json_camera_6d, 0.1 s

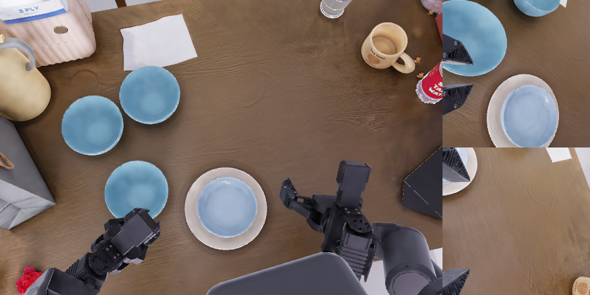R 193 71 992, -12 -39 91, 98 9 17, 108. L -153 155 990, 31 -24 92, 66 75 -2, 29. Camera 1114, 0 -24 -97
{"right": {"position": [0.193, 0.071, 0.992], "rotation": [0.152, -0.916, -0.371, 0.981, 0.094, 0.169], "gripper": 0.108}, "left": {"position": [-0.153, 0.155, 0.990], "rotation": [0.690, -0.611, -0.389, 0.656, 0.755, -0.022], "gripper": 0.029}}

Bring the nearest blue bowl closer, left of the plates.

{"right": {"position": [0.192, 0.071, 0.991], "rotation": [0.151, -0.916, -0.373, 0.981, 0.092, 0.172], "gripper": 0.108}, "left": {"position": [-0.151, 0.154, 0.991], "rotation": [0.689, -0.610, -0.391, 0.654, 0.756, -0.024], "gripper": 0.028}}
